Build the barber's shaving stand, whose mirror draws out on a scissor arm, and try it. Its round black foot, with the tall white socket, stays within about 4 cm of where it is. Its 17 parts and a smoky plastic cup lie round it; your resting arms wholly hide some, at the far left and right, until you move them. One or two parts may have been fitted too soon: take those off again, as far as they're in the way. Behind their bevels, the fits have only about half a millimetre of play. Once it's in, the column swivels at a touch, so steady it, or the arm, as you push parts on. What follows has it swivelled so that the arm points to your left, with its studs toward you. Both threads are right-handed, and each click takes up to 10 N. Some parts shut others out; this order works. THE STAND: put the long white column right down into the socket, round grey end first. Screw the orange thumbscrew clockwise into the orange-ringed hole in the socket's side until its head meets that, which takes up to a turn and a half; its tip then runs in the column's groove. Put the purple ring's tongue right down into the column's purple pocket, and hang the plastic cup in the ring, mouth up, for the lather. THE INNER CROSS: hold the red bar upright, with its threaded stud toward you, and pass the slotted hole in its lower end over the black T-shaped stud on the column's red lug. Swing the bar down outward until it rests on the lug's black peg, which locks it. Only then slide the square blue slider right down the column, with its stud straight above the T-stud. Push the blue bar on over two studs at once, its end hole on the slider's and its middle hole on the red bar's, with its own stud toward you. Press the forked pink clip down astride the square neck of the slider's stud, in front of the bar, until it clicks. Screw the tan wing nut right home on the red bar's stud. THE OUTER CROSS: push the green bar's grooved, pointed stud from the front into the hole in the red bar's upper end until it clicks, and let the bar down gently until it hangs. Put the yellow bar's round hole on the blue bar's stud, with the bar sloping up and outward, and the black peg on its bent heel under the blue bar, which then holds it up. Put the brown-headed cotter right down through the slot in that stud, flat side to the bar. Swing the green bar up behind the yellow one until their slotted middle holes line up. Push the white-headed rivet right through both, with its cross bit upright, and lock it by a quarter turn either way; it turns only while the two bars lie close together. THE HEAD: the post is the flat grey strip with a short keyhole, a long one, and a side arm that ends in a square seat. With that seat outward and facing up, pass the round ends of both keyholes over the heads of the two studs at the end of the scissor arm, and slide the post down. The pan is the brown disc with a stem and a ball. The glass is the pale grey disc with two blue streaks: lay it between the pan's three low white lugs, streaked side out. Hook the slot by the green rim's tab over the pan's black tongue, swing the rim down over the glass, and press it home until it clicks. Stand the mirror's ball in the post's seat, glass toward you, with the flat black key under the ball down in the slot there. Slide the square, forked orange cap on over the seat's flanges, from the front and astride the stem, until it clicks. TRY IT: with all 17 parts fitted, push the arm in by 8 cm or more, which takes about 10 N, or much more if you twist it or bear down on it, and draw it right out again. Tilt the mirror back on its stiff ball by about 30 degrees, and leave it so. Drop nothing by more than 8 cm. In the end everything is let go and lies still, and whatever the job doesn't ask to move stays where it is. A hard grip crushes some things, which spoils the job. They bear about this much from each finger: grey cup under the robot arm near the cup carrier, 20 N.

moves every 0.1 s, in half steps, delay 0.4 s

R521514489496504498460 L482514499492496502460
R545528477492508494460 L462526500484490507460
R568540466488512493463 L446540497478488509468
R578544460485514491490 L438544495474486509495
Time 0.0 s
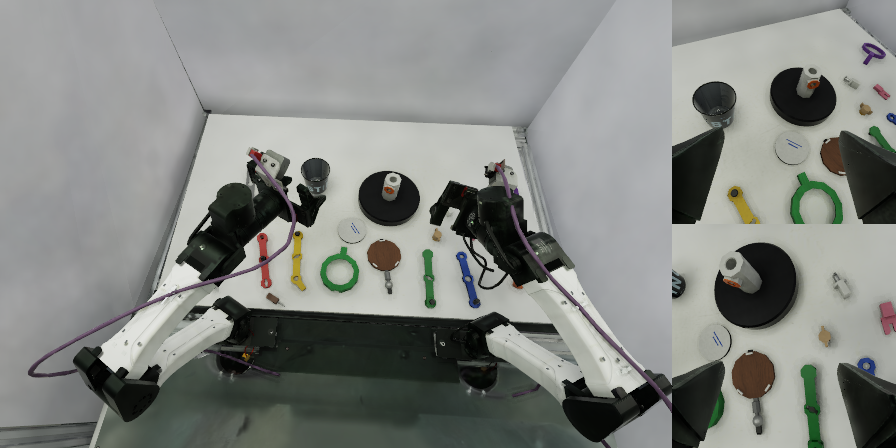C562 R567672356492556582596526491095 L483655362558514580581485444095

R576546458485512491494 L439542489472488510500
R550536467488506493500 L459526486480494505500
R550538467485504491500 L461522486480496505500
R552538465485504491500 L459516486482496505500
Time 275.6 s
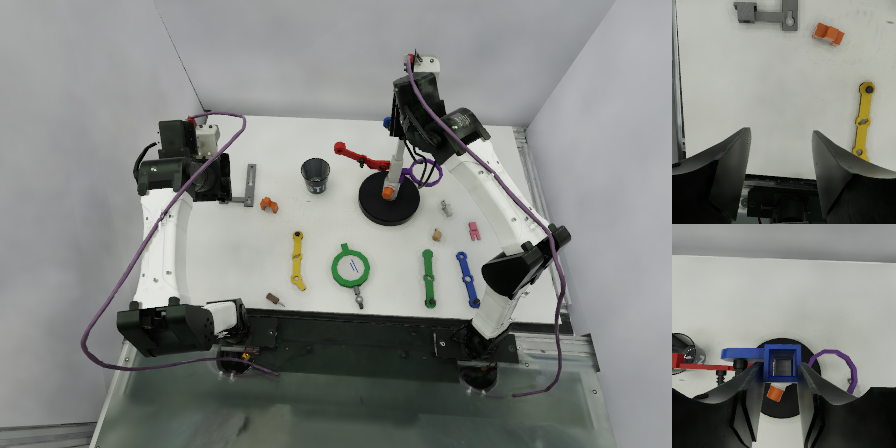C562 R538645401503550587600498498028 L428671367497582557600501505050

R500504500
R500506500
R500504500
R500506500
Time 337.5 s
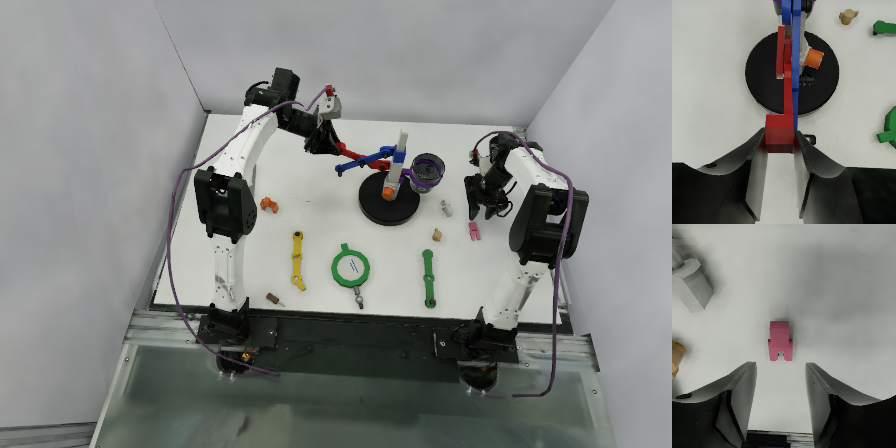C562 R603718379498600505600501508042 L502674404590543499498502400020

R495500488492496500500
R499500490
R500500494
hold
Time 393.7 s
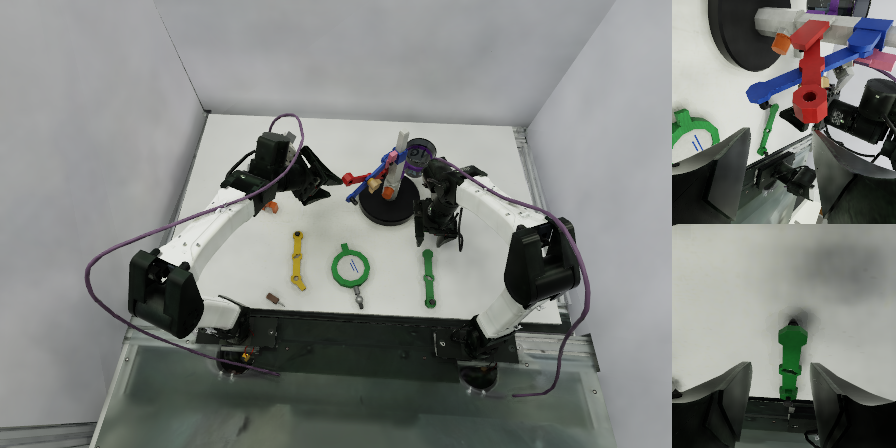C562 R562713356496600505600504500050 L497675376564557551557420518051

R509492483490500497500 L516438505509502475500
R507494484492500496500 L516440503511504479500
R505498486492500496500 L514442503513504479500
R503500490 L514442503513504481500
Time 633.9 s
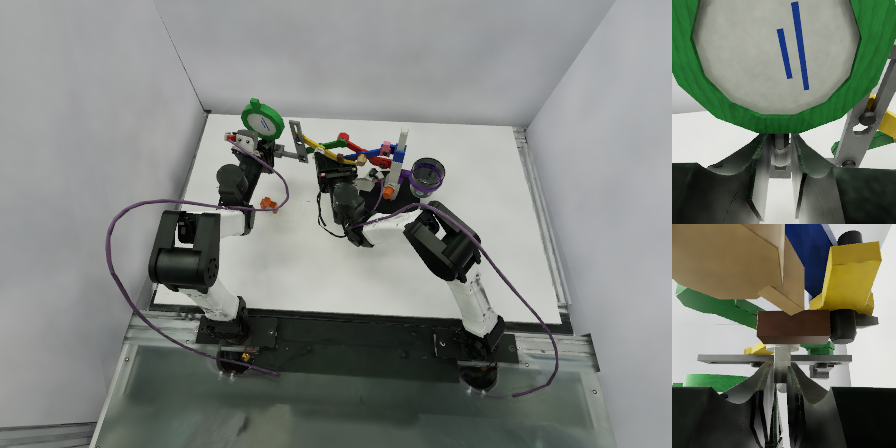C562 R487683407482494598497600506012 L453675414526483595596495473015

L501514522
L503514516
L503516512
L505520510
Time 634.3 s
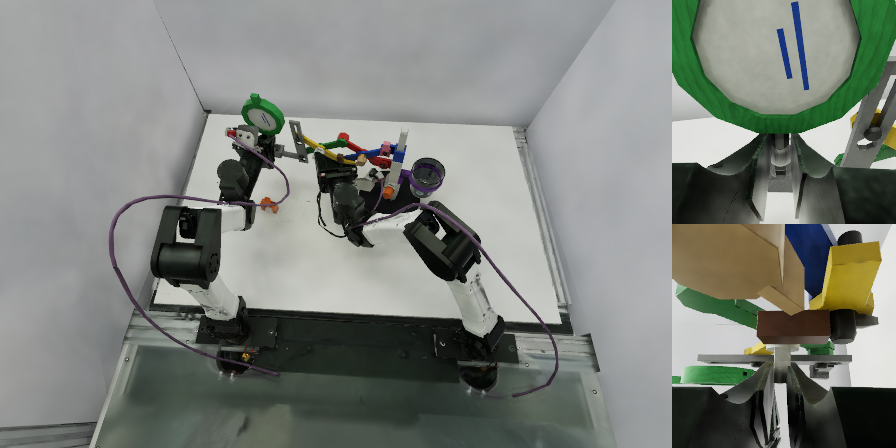C562 R487683407482494598497600506012 L454674418526482595596495473015

L504522508
L502514506
L500508502
hold
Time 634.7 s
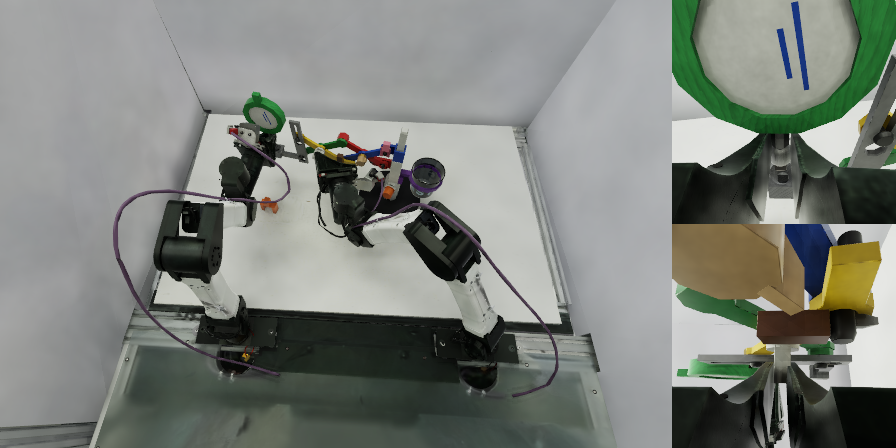C562 R487683407482494598497600506012 L454676420526483595596495473015

hold
L502506502
L502506502
L502508502
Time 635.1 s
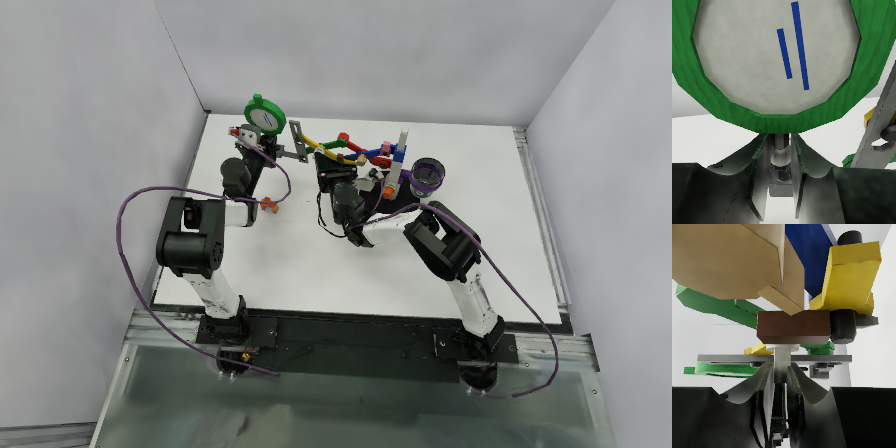C562 R487683407482494598497600506012 L454678421526484595596495473015

L500506500
hold
hold
hold
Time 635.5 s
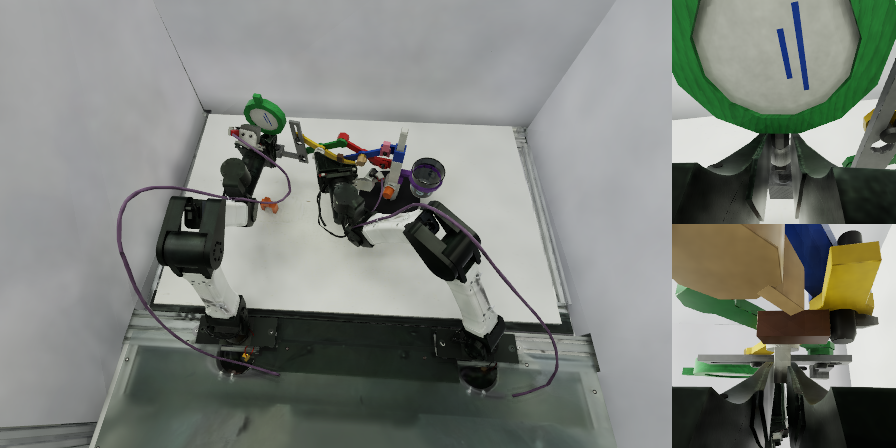C562 R487683407482494598497600506012 L454678421526483595596495473015

hold
hold
L502508500
L504514498
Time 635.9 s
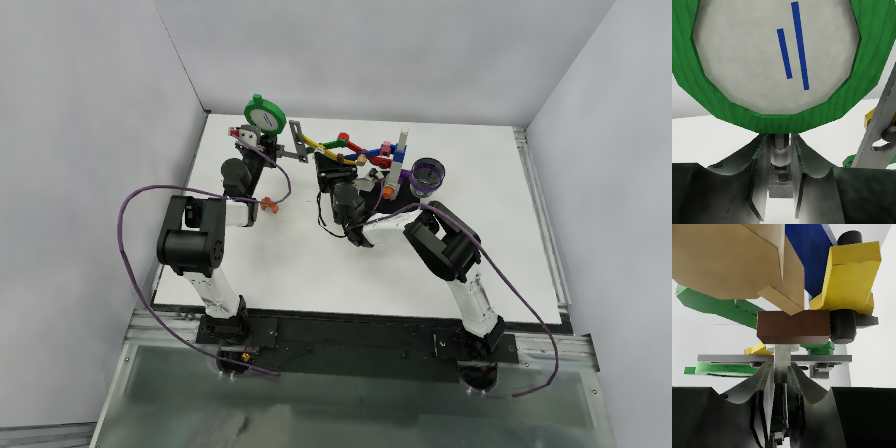C562 R487683407482494598497600506012 L454678421526483595596494473015

L504516498
L504516498
L504514496
L504512496
L504512496
L504512496
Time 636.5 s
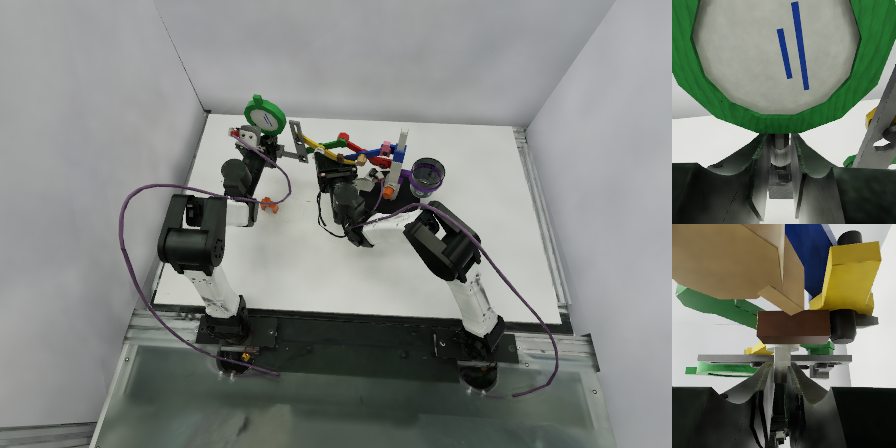C562 R487683407482494598497600506012 L454679421526482595596494473015

L504514496
L504514496
L504512496
L504512496
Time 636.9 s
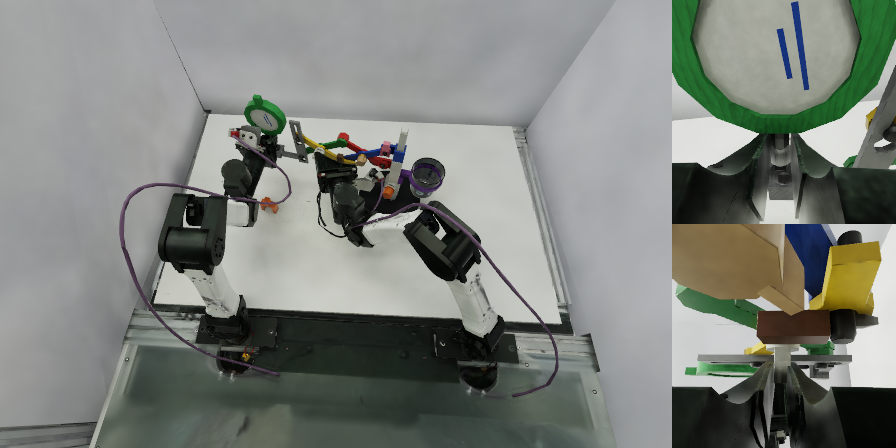C562 R487683407482494598497600506012 L454678421526481595596494473015

L502508496
L500504498
hold
hold
hold
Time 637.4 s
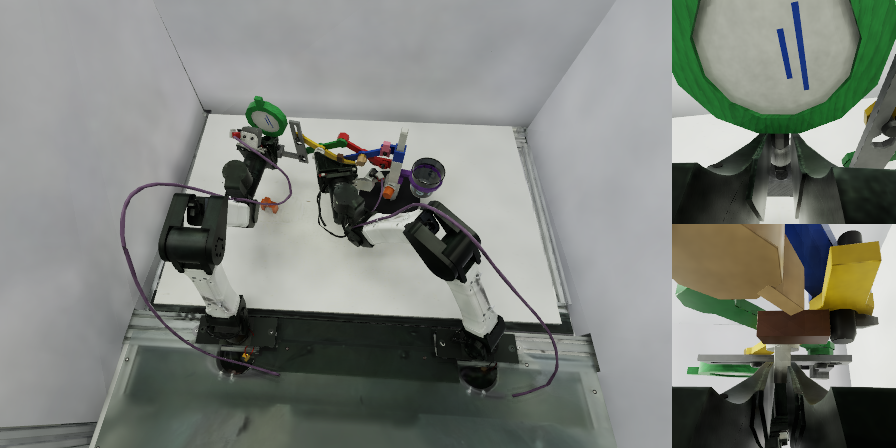C562 R487683407482494598497600506012 L455680421526483595596494472015

L498504500
L498510500
L498514500
L498516500
L498510500
hold
L498496500
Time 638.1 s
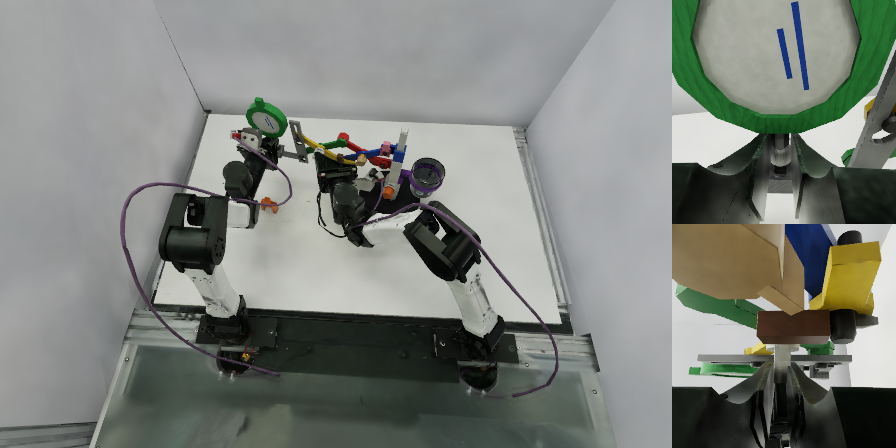C562 R487683407482494598497600506012 L455681421526483595596494472015

L500494500
hold
hold
hold
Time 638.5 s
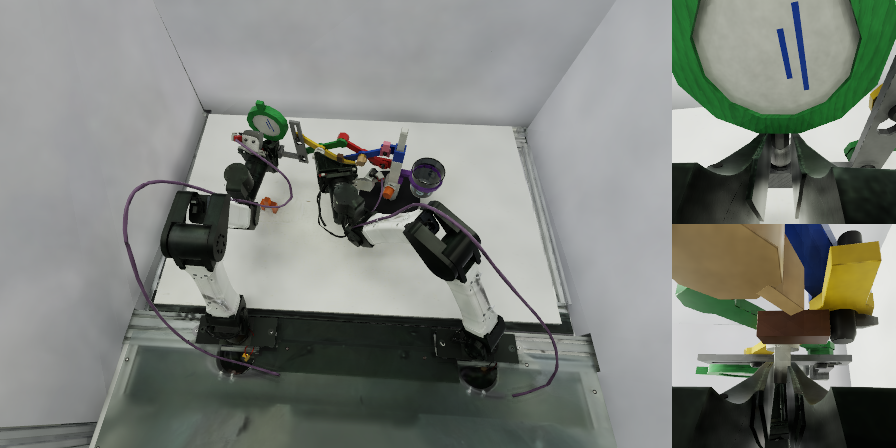C562 R487683407482494598497600506012 L455683421526484595596494472015

hold
hold
hold
L500508500
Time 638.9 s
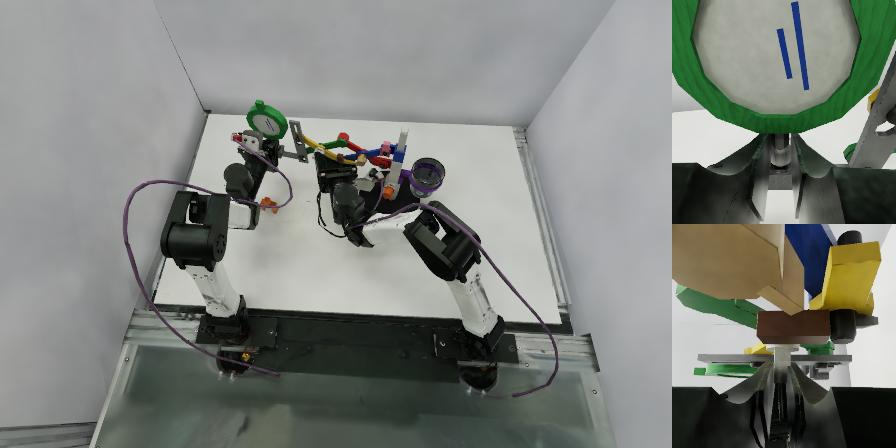C562 R487683407482494598497600506012 L455682421526483595596494472015

L500512500
L500518500
L500520500498498500490
L500512500
L500504500
hold
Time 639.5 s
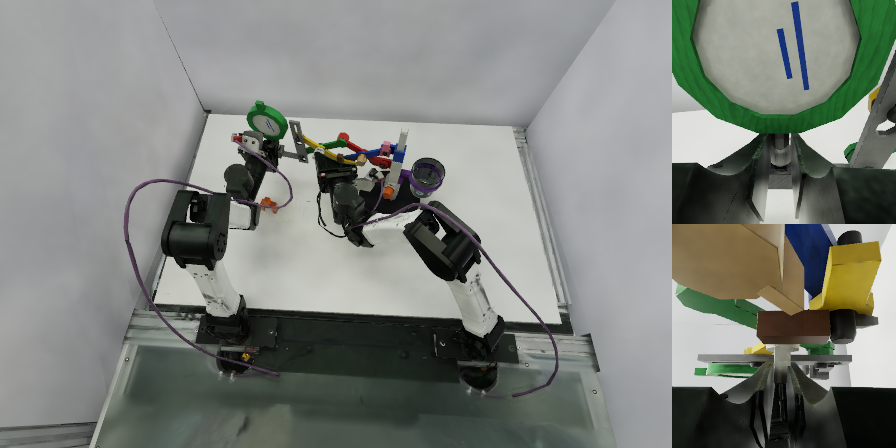C562 R487683407482494598497600506012 L455683421526483595596494472015

hold
L498502500498500500526
L498502500498500500526
L500502500498500500523
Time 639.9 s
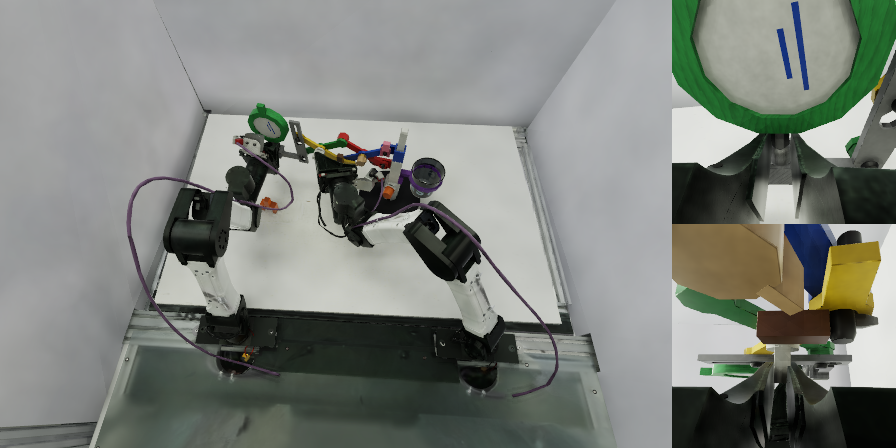C562 R487684407482494598497600506012 L455685421526483595596494473015

L500506500
L500506500
L500506500
L500506500
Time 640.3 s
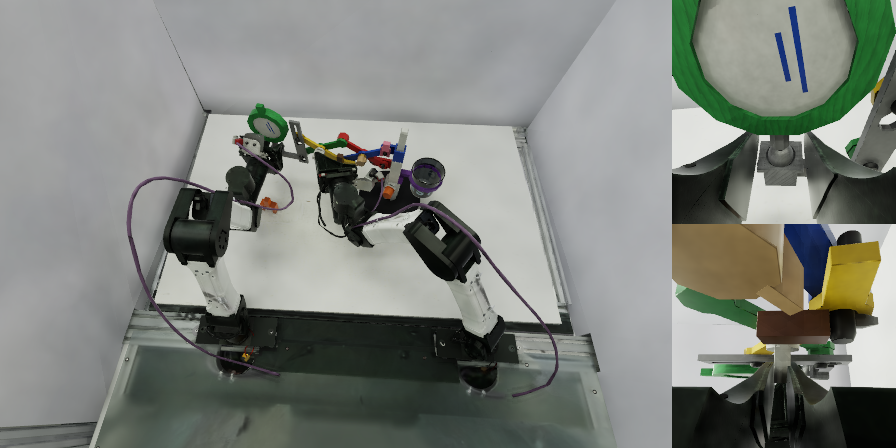C562 R487684407482494598497600506012 L455685421526482595596494473038

L500506500
L500506500
L500504494
L497504488
R502498504500502500490 L495502476502500500500
R502498508500504500490 L492500466
R503498516500508500490 L487492447506500500500
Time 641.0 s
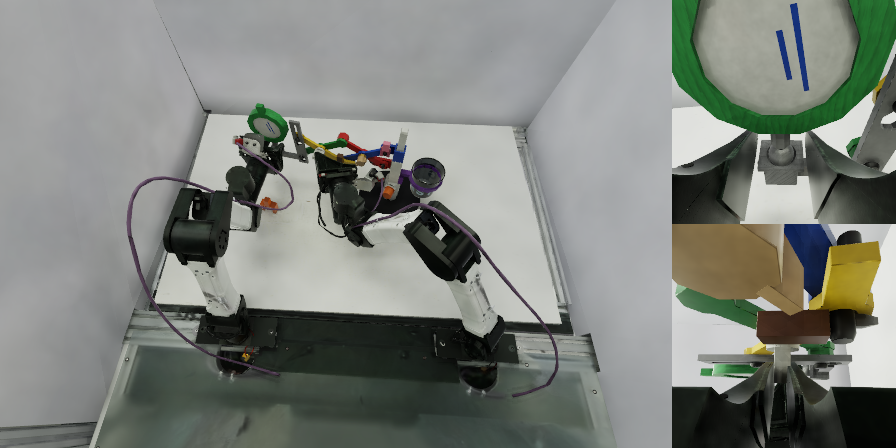C562 R487684407482494598497600506012 L455685421525483595596494473039

R503498522500512500490 L484486431508502500500
R504498530500516500490 L485496443500502502500
R506498532500518500490 L486498467496500504500
R508500536500520498490 L492506508486500505500
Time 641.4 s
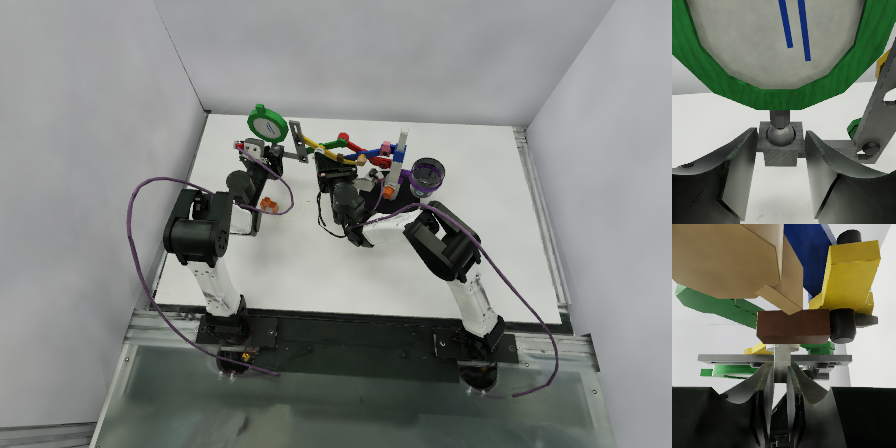C562 R487684407482494598497600506012 L454689417525487596596493474039

R510498537500520498490 L496530530472500508500
R512500537500520498490 L498540540463498510500
R512500535498520498490 L498534544461498512500
R512500533498518498490 L498534534459498512500
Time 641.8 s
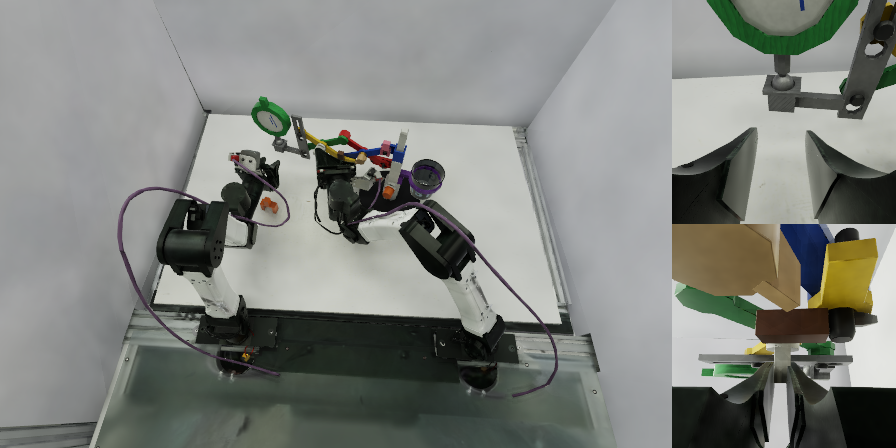C562 R487684411491493599497600506012 L452691410524490596596492475039

R512500533498518498490 L497534524457498512500
R512500529498516498490 L497526514457498512500
R512500527498516498490 L496520506457498514500
R511500521498512498490 L498514496457498514500
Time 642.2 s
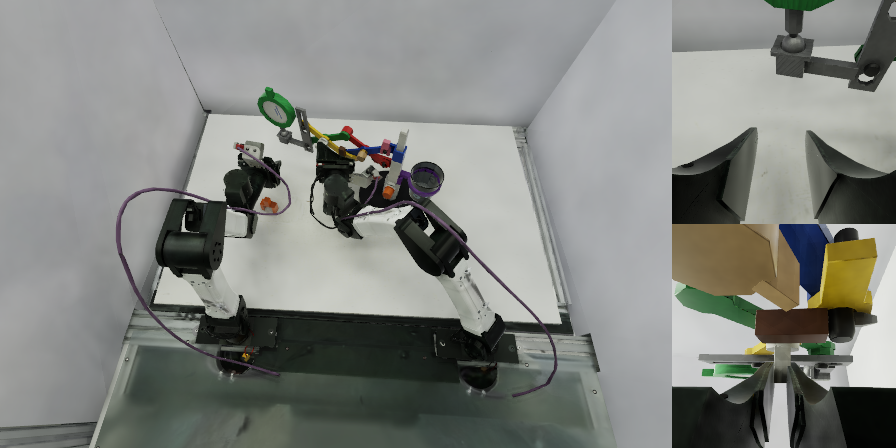C562 R488684415500493600498600507012 L452697414524505597597491476039

R509500520498510498490 L501510488457500516500
R509500516500508498490 L503506478455502517500
R507500514500506498490 L502502472455502517500
R505500510 L500498464455502517500
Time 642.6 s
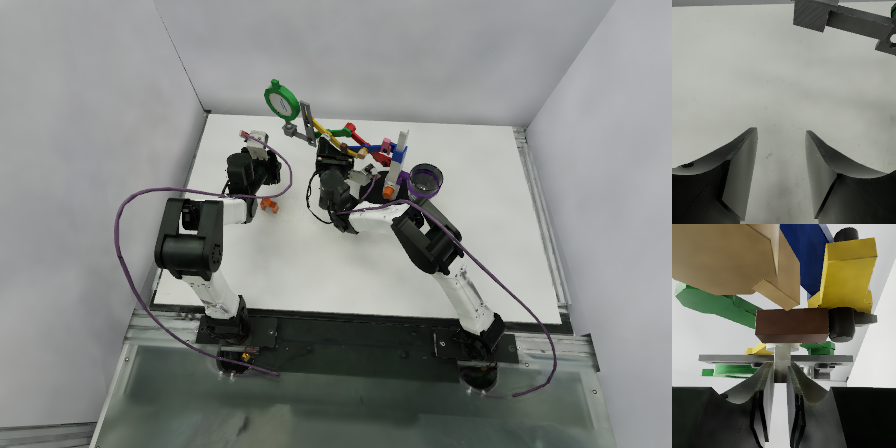C562 R490683420509493599498600507012 L451704417522530593597491480039

R504500506 L498494458455502517500
R504500506 L497490450455504517500
R504500506 L497486446455504517500
R502500506 L497484440453506517500
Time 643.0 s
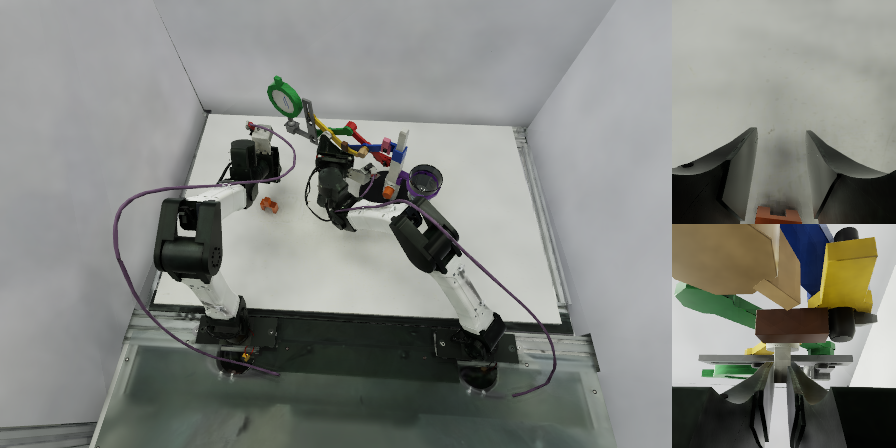C562 R491684422513493599498600507012 L451707415519551584598493482039

R502500504 L496484436451508517500
R502500504 L496488430447508519500
L494494426445508519500
L494508424439510519500
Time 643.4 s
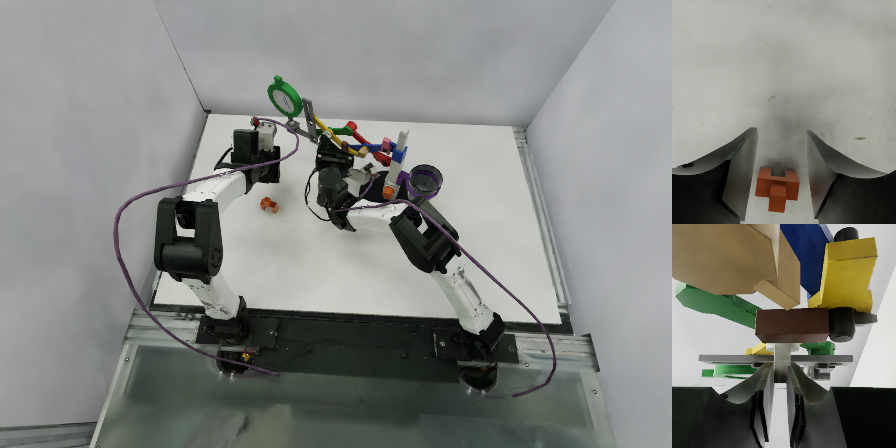C562 R491684422513493599498600507012 L451707410516569570598496482039

L492516422435510520500
L490516428435512520500
L488514431435512520500
L489516441437514520500
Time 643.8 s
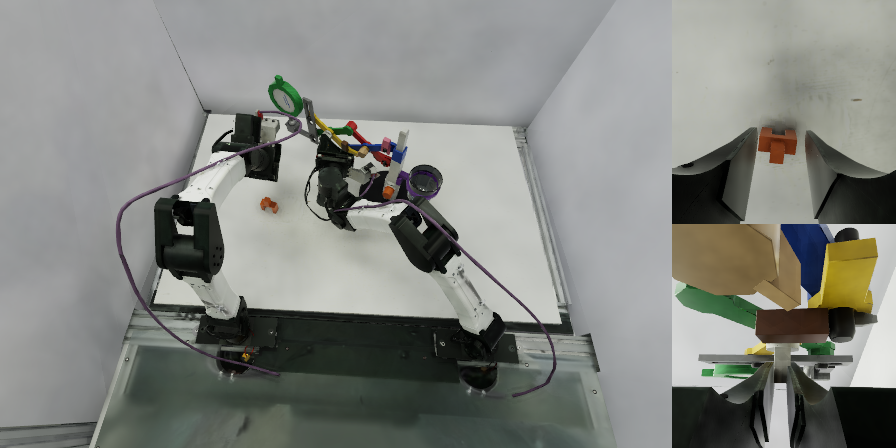C562 R491684422513493599499600507012 L450702403512583555598499480039

L487518449437514520500
L488520461445512517500
L490518468455510515500
L490514472465510510500
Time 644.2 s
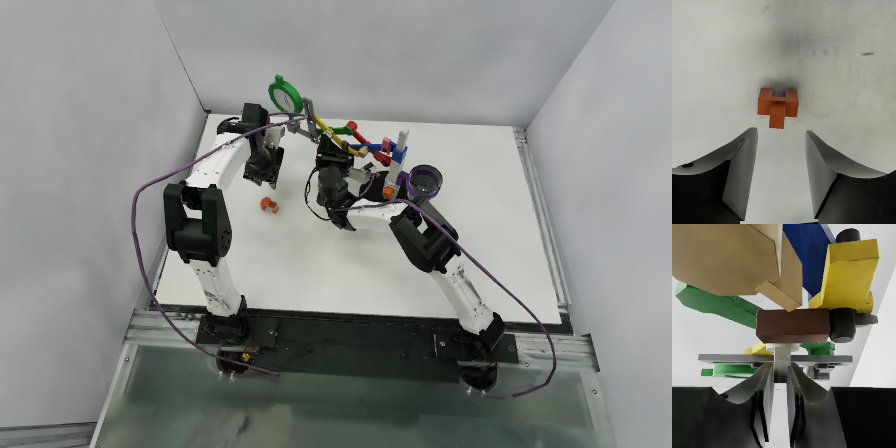C562 R491684422513493599499600507012 L449704397507595530597500477039

L495508478470510510500
L495508486474508507500
L497508488476508507500
L497506486480506505500
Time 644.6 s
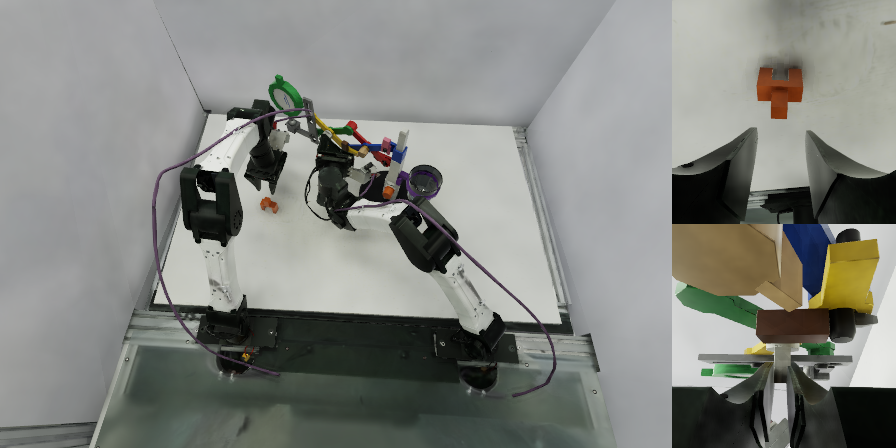C562 R491684422513493599499600507012 L448708394502600508596501473039

L499502482484506505500
L499496482488506503500
L499494486492504502500
L501494490492504502500
